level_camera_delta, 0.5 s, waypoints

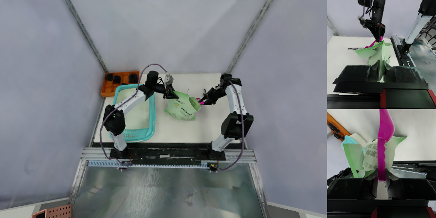R 237 750 467, -53 83 18, 58 51 -63, 20. L 69 691 481, 97 14 -17, -15 -14 -98, 11. Camera 970, -3 87 49, 100 3 0

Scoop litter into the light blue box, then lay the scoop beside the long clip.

R475493479511456496480 L502501504501498500489
